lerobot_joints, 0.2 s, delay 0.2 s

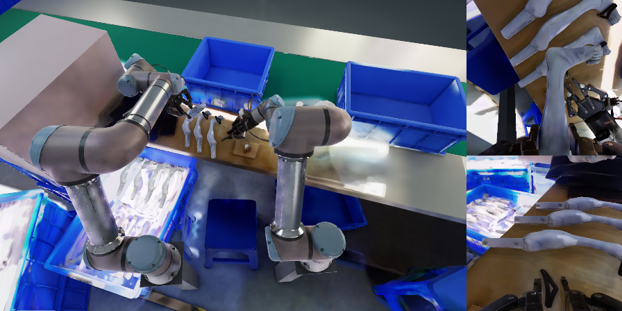R joints 87 -55 102 -129 -42 80, 600 -6 36, -6 74 -67, 100 8 0, 24. L joints 81 -66 82 -93 -132 -233, 588 168 232, -28 -65 -71, 80 -57 20, 37. Camera -180 22 1066, 53 -3 -85, -7 -100 -1
{"right_j1.pos": 87.0, "right_j2.pos": -54.9, "right_j3.pos": 102.3, "right_j4.pos": -129.4, "right_j5.pos": -41.9, "right_j6.pos": 79.8, "right_grip.pos": 27, "left_j1.pos": 81.4, "left_j2.pos": -65.7, "left_j3.pos": 81.9, "left_j4.pos": -92.8, "left_j5.pos": -132.5, "left_j6.pos": -233.0, "left_grip.pos": 42}

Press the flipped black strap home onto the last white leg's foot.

{"right_j1.pos": 86.9, "right_j2.pos": -54.2, "right_j3.pos": 102.5, "right_j4.pos": -130.1, "right_j5.pos": -41.9, "right_j6.pos": 79.7, "right_grip.pos": 27, "left_j1.pos": 81.4, "left_j2.pos": -65.7, "left_j3.pos": 81.9, "left_j4.pos": -92.7, "left_j5.pos": -132.5, "left_j6.pos": -233.0, "left_grip.pos": 23}
